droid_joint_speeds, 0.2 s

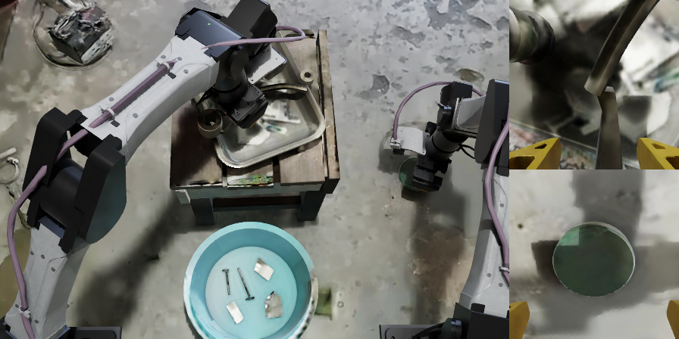R joints -13 165 95 -21 1 -84, 403 -402 82, -1 -1 -100, 94 -33 -1, 93. L joints -35 135 117 -62 1 11, 405 21 395, 13 -10 -99, -72 -69 -3, 47. Camera 16 -4 1201, 32 0 -95, -1 -100 0

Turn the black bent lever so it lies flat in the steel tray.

[0.00, 0.00, 0.00, 0.00, 0.00, 0.00, 0.00, 0.00, -0.01, -0.06, 0.06, 0.00, 0.00, 0.51]
